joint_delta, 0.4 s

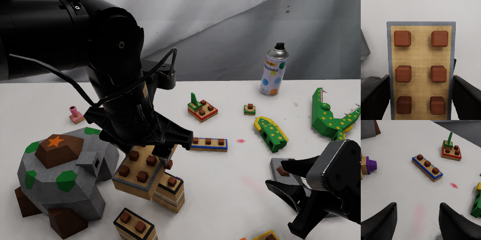R joints -3 82 -11 -55 -48 11, 270 -175 104, 67 57 -48, 70 -70 13, 44. L joints -44 102 -82 3 67 -23, 286 57 164, 18 -4 -98, -35 -94 -3, 63. Camera 27 -15 471, 73 4 -68, 0 -100 -5

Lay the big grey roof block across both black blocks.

R500500500500500500501 L471450588486458552488
